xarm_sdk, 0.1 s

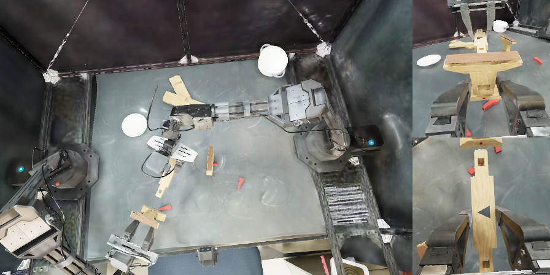R -59 91 133, -49 25 -83, 48 88 -2, 32. L -200 169 118, 88 -47 -9, -47 -88 -2, 33. Camera -222 -22 923, 31 -2 -95, -10 -99 -2
right.set_servo_cartesian([-58.9, 90.6, 132.6, -178.6, -33.5, 150.5])
right.set_gripper_position(427)
left.set_servo_cartesian([-199.8, 169.5, 117.6, -166.8, -84.5, -41.4])
left.set_gripper_position(453)

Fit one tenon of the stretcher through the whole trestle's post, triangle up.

right.set_servo_cartesian([-66.1, 93.4, 136.7, -180.2, -34.2, 151.8])
right.set_gripper_position(0)
left.set_servo_cartesian([-199.7, 165.4, 124.0, -173.4, -87.0, -34.8])
left.set_gripper_position(0)
